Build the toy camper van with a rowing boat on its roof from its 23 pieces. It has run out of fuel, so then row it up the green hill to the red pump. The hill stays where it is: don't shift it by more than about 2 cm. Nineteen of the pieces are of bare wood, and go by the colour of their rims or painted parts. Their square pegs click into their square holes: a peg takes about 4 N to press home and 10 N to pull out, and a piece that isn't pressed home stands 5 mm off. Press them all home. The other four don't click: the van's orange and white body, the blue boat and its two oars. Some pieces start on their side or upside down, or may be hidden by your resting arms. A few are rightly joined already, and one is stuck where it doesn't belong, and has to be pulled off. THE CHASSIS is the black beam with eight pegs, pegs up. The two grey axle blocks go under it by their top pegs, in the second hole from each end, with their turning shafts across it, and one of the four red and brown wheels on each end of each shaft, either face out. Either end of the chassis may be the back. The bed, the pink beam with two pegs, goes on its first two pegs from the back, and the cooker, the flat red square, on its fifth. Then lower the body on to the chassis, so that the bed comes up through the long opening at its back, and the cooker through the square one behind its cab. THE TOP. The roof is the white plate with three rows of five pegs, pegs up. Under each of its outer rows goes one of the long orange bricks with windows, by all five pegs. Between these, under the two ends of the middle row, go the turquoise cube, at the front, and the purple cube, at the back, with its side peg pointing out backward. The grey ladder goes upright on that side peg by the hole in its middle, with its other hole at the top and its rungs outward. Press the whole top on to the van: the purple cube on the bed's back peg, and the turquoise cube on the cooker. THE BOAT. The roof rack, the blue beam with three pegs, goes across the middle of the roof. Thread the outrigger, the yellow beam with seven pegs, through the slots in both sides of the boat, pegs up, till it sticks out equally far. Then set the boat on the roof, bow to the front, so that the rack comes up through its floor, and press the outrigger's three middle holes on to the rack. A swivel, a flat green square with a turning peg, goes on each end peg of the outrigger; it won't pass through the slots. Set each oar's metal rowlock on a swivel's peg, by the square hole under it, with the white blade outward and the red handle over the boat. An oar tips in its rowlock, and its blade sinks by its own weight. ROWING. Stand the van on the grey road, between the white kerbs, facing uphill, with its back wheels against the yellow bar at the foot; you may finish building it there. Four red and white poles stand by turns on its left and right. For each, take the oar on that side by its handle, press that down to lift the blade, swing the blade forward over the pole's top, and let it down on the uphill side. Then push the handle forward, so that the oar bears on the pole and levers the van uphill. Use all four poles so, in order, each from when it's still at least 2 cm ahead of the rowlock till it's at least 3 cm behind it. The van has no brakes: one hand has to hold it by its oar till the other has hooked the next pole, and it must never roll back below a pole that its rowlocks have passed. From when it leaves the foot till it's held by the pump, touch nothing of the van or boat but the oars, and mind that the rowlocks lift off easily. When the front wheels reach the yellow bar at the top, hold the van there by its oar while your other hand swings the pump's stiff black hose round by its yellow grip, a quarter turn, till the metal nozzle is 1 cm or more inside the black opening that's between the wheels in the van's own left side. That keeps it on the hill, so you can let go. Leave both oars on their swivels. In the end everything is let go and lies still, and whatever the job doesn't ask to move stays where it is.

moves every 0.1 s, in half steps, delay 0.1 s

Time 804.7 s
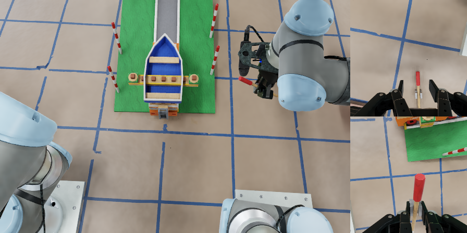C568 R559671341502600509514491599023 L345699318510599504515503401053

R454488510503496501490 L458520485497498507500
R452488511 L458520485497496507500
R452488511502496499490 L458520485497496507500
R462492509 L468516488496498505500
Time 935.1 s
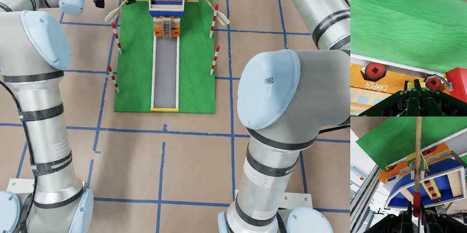C568 R503656441450578539452512413017 L470695455579559516480500598000

L462470495
L461468493
L458468492
L458466492
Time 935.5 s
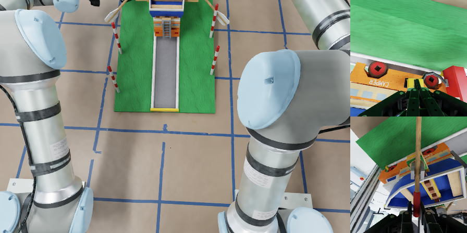C568 R503656441450578539452512413017 L466692455579559516480500598000

L458466492
L458466492
L460466491
L460466491
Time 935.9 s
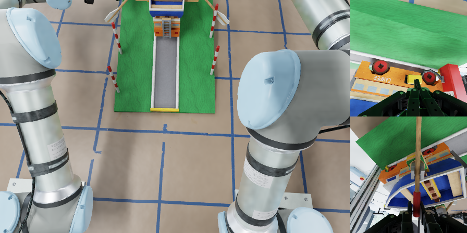C568 R503656441450578539452512413017 L461689454579559516480500598000

L469472494
L478480496
L486486497
L492490498
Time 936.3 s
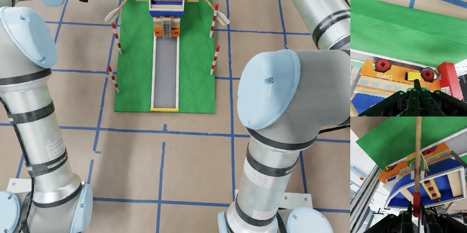C568 R503656441450578539452512413017 L458686453579559516480500598000

L494492499
L497494499
L497494499
hold
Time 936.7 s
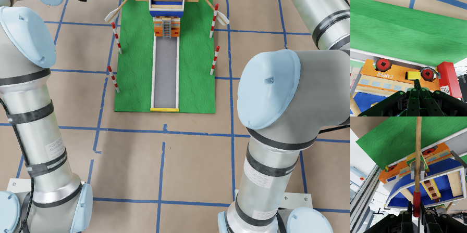C568 R503656441450578539452512413017 L457685453579559516480500598000

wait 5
R501500497
R499500496500496500500
R500500493
R500502493500494500500
R502502492
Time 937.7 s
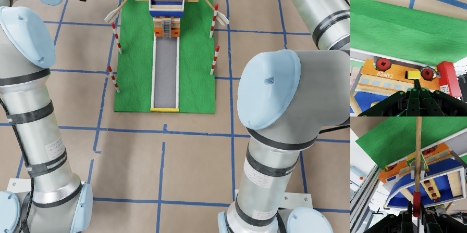C568 R503656440450578538452512413017 L457685453579559516480500598000

R502502492500494500500
R502502492
R499502491500494500500
R499502491500494500500
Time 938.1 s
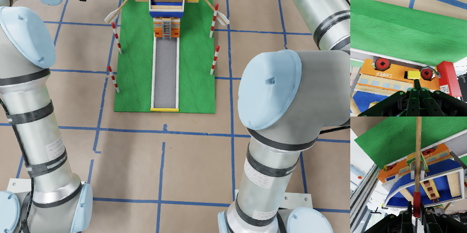C568 R503656439449578537454513412017 L457685453579559516480500598000

R499502491500494500500
R499502491500494500500
R499502491500494500500
R500502493499494498500
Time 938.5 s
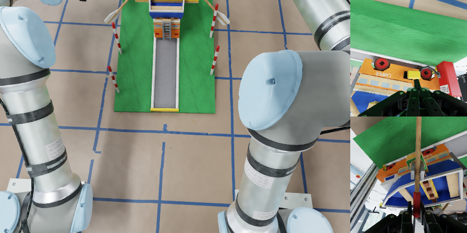C568 R503656438448578536457513411017 L457685453579559516480500598000

R500500493499494498500
R500500493499494498500
R500498493502494499500
R500498493502494499500
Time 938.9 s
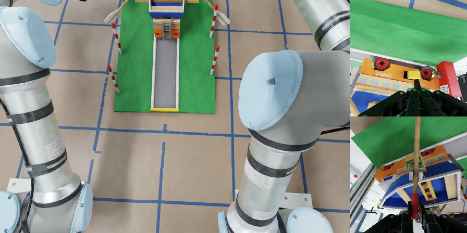C568 R503657437448578534459512410017 L457685453579559516480500598000

R501498494502496499527
R499500496500496500527
R501502497500498500527
R501500497500498500527
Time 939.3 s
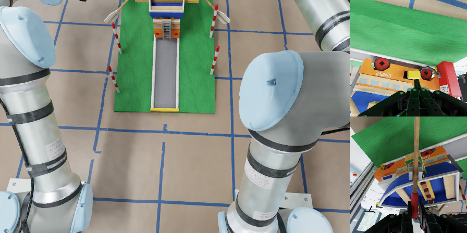C568 R503656437447578534461513409025 L457685453579559516480500598000

R502500499500500500513
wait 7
R505490497
R511482492
R516474489
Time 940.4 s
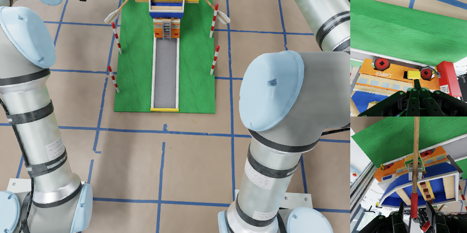C568 R503656437447578534461513409044 L457685453579559516480500598000

R521468485
R523466484
R525464483
R525462483
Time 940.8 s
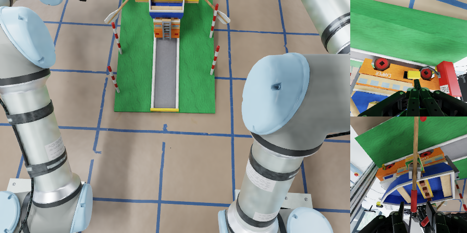C568 R506652435448578534461513409044 L457685453579559516480500598000

R517470486
R517470486
R519470485
R521468485
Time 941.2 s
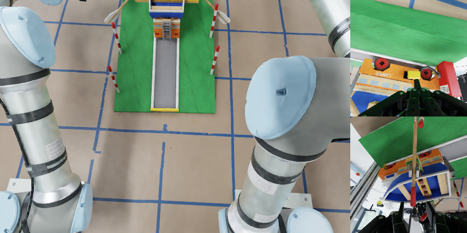C568 R508648433448578534461513409044 L457685453579559516480500598000

R523464484
R518472487
R518472487
R520470486
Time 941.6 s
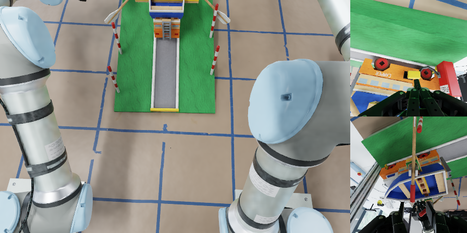C568 R511645432448578534461513409044 L457685453579559516480500598000

R518472487
R513478491
R508484494
R505490497
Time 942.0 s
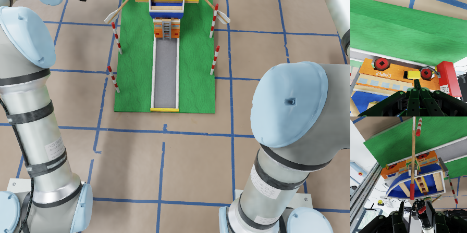C568 R513642430448578534461513409044 L457685453579559516480500598000

R502494499
R500494500
R500496500
hold
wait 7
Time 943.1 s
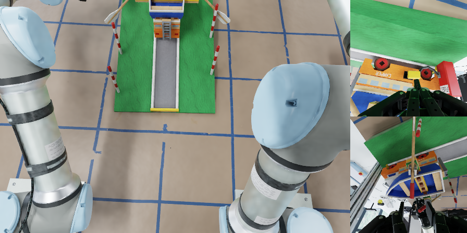C568 R514641430447578534461513409044 L457685453579559516480500598000

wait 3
L493492500500502500540
L483484500500502500540
L478478500500502500540
L472472502500500500540
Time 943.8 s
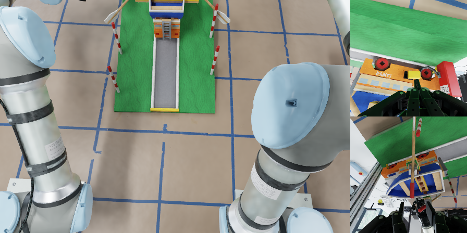C568 R514641430447578534461513409044 L456685453579559516480500598004

L470464502500500500537
L467462501500500500521
L468462500502500499506
L467462501502500499505
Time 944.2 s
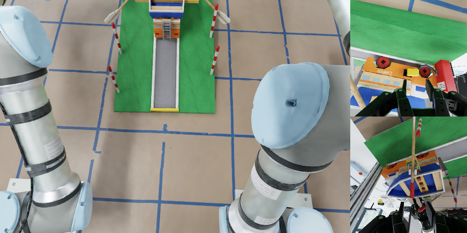C568 R514641430447578534461513409044 L453681453579559515481500598041

L467462501
L472468502
L481476501
L488482501
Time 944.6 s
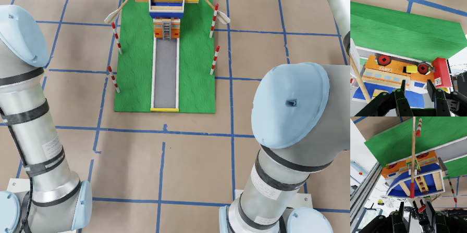C568 R514641430447578534461513409044 L449678453580558516481500598045

L494488502
L496490501
L498492501
L498494501
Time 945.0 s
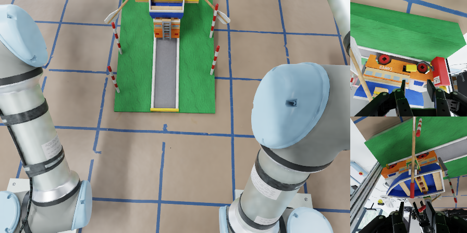C568 R514641430447578534461513409044 L448677453580558516481500598045

L498494501
L498494501
L500494500
L500496500
L500496500
L500496500
L500496500
L500496500
L500496500
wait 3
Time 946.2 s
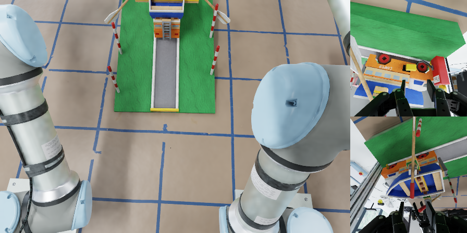C568 R514641430447578534461513409044 L448676453580558516481500598045

hold
hold
hold
hold
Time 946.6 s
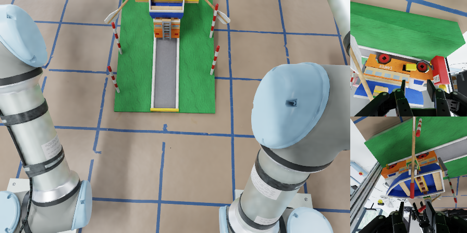C568 R514641430447578534461513409044 L448676453580558516481500598045

hold
hold
hold
hold
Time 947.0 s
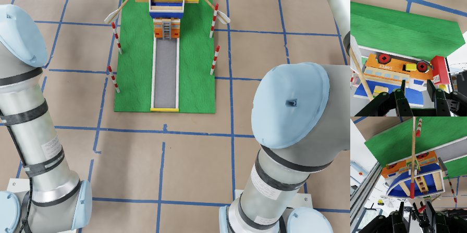C568 R514641430447578534461513409044 L448676453580558516481500598045

hold
hold
hold
hold
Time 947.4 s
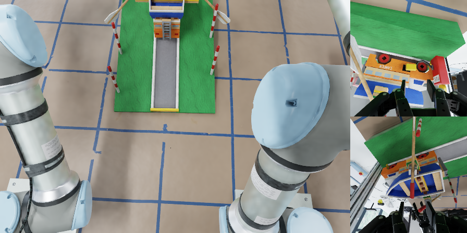C568 R514641430447578534461513409044 L448676453580558516481500598045

done
